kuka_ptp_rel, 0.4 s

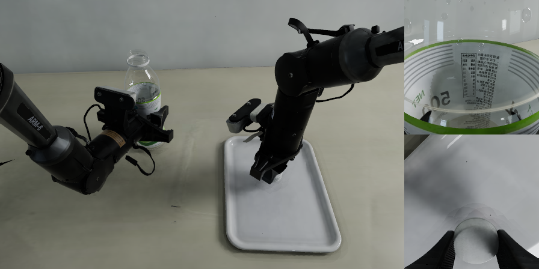R joints 27 113 -67 1 50 -23, 314 -149 41, -1 1 -100, 74 -68 -1, 38. L joints -24 129 -47 -1 -67 -1, 458 93 83, 90 -41 -16, -41 -91 -1, 55. Camera -13 0 470, 71 -2 -71, -4 -100 0

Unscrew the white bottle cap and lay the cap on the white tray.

R: PTP_REL {A1 0.01, A2 0.36, A3 -0.07, A4 -0.01, A5 -0.15, A6 0.04}
R: GRIP(0.0)
L: PTP_REL {A1 -0.11, A2 -0.19, A3 0.04, A4 -0.13, A5 0.17, A6 0.03}
L: GRIP(16.3)
